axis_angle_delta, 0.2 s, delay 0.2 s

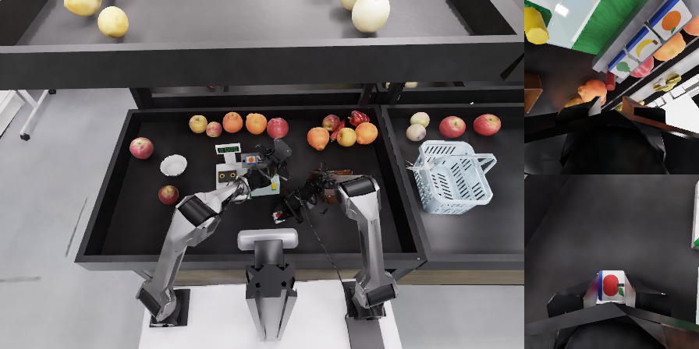R 320 -61 57, -22 61 -76, 95 31 -3, 30. L 490 -65 191, 74 -30 -59, 61 66 43, 28. Camera -160 -4 1084, 54 0 -84, -3 -100 -2

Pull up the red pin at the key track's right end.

right position: 0.1 0.1 -1.2; rotation: 0.07 0.85 0.52 0.2; gripper: 0.0
left position: 0.7 0.1 -1.4; rotation: 0.74 0.27 0.62 0.3; gripper: 2.8
